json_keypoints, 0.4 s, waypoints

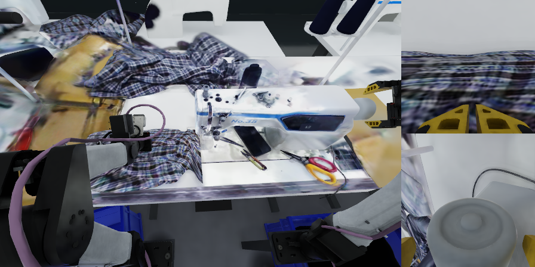R 377 -531 200, 54 15 -83, -84 0 -55, 94. L 384 276 42, 67 0 -74, 0 -100 0, 5. Camera 20 83 596, 56 -5 -82, -6 -100 3
{"right": {"points": [311.7, -548.3, 299.9, 424.4, -530.7, 231.7, 328.6, -530.9, 169.2]}, "left": {"points": [303.4, 277.0, 130.8, 384.3, 263.8, 42.3, 384.4, 289.2, 42.1]}}

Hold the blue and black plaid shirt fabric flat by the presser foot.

{"right": {"points": [333.5, -538.5, 291.8, 434.4, -526.6, 206.1, 329.9, -524.8, 159.6]}, "left": {"points": [302.0, 278.7, 114.3, 385.2, 265.8, 27.9, 385.4, 290.5, 27.9]}}
